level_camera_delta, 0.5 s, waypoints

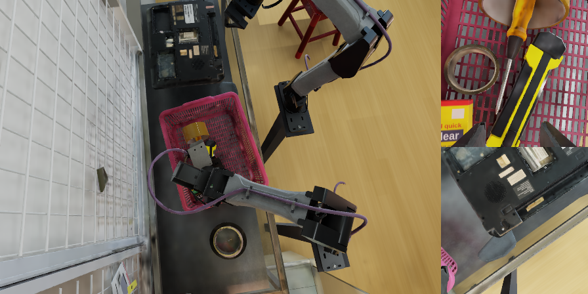R 43 618 570, -43 88 21, 46 1 89, 89. L -48 830 171, -13 86 50, 90 -10 42, 32. Camera 928, 0 96 27, 100 0 0

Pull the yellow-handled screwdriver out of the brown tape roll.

R500500500500500500501 L479516547508530514501
